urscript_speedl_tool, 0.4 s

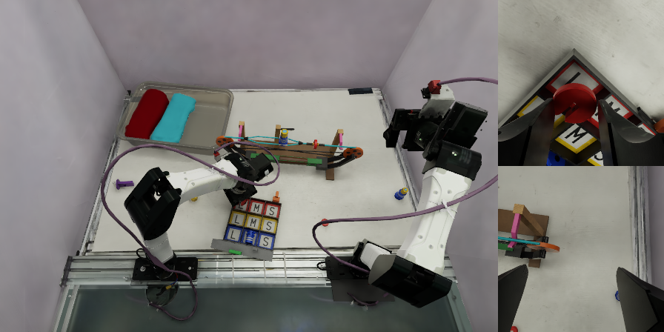R 405 621 464, -1 51 86, 100 1 1, 82. L -47 886 395, -19 93 33, 85 -2 53, 39. Camera 944, -2 86 51, 100 2 0

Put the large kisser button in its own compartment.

speedl(in_tool([0.000, 0.000, 0.000, 0.00, 0.00, 0.00]), a=5) # right
rq_move(0) # right
speedl(in_tool([-0.008, -0.012, 0.026, 0.05, 0.00, 0.04]), a=5) # left
rq_move(166) # left
